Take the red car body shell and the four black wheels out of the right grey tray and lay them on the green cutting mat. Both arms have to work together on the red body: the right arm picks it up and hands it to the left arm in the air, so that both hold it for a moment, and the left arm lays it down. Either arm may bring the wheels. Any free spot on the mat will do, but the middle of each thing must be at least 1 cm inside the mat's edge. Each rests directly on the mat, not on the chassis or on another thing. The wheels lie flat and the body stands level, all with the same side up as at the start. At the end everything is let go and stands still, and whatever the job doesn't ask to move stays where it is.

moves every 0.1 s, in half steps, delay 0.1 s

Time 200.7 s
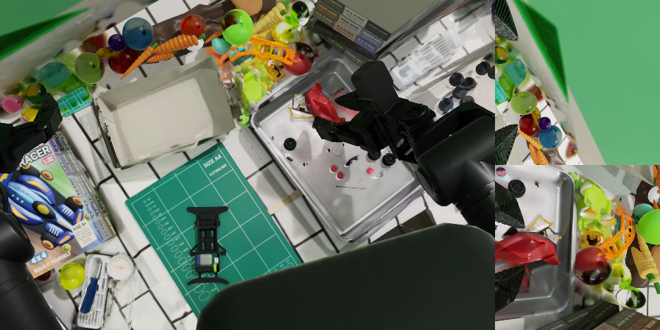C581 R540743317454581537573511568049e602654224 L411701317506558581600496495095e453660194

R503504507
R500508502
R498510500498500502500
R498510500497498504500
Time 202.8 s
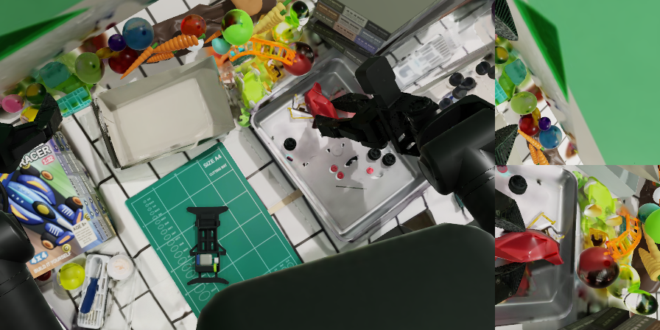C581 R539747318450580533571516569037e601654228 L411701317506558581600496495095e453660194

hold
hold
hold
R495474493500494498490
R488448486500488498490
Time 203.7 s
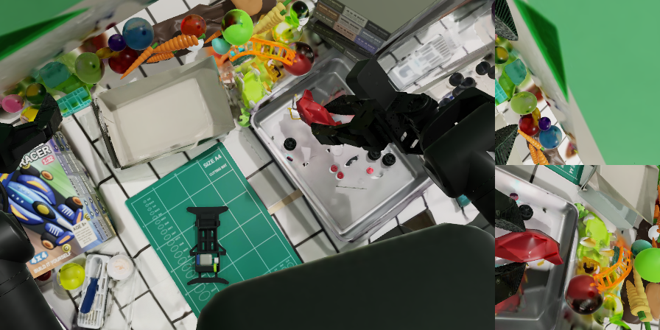C581 R533737310446581524554511583037e609651230 L411701317506558581600496495095e453660194

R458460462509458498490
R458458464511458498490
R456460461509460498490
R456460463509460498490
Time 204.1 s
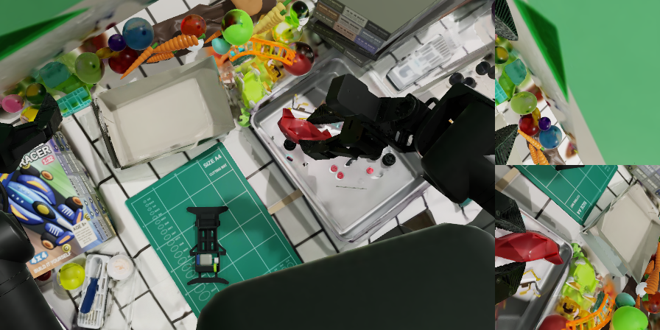C581 R525730302443581512528506596027e614647235 L411701317506558581600496495095e453660194

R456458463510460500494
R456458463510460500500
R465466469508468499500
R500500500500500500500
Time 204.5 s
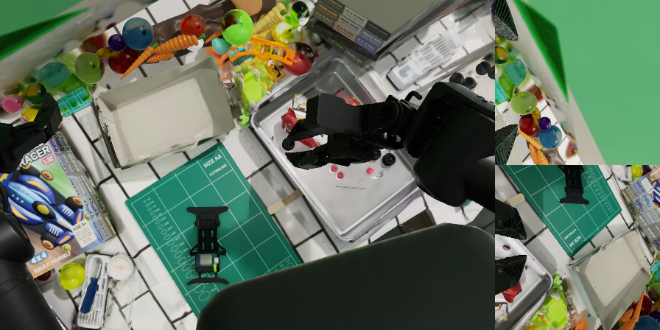C581 R517723294442582501503501600021e617645241 L411701317506558581600496495095e453660194

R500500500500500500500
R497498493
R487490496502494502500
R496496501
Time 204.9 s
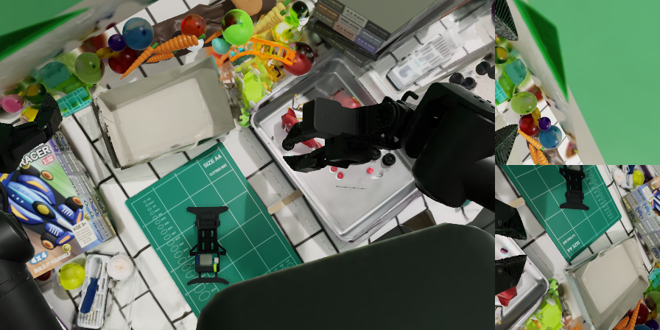C581 R518723294442582501503501600021e617644242 L411701317506558581600496495095e453660194

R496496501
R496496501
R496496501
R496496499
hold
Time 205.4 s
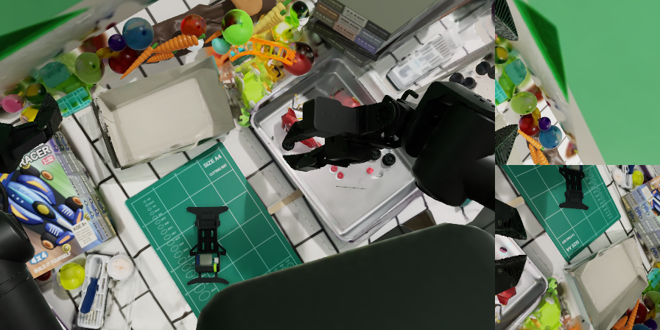C581 R518723294442582501503501600021e617644242 L411701317506558581600496495095e453660194

hold
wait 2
R507508507500512500505
R512514514500524500505
R516518515500530500511
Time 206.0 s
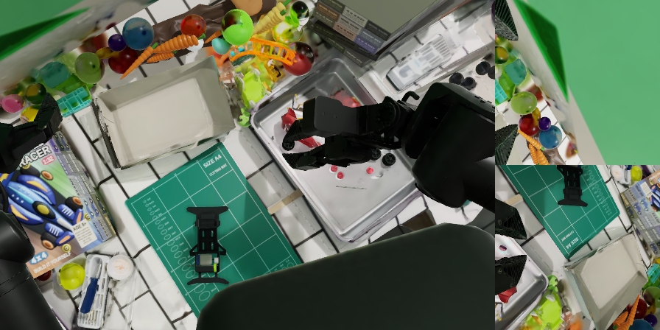C581 R519724296443582506511501599024e616645239 L411701317506558581600496495095e453660194

R514518515500532500509
R513516508500526502506
R511516508500524502510
R514516513500524500508
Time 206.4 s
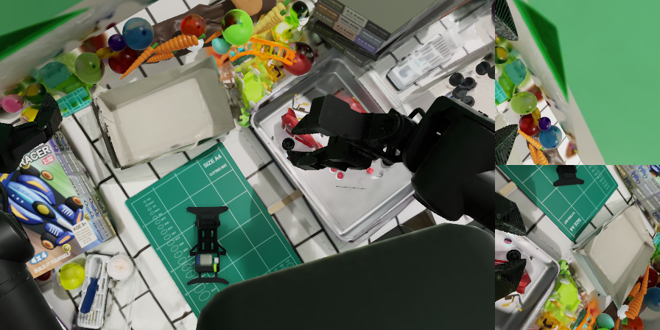C581 R521727299444581517529500596033e614648232 L411701317506558581600496495095e453660194

R512516510500524500506
R509512506500516500500
R508512503498514502508
R510512510500518500508
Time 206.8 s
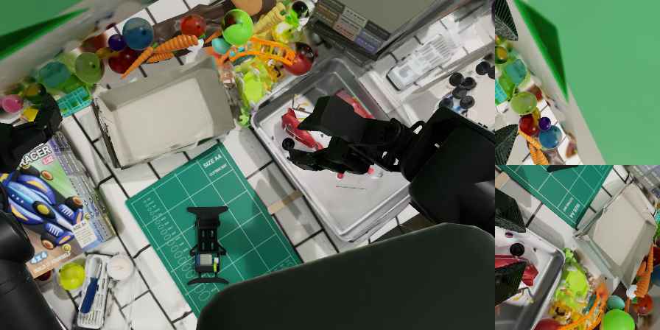C581 R523729301446581524541500591040e611650227 L411701317506558581600496495095e453660194

R512514510500520500506
R511512506498518500500
R511510504498514500500
R507508505500512500508
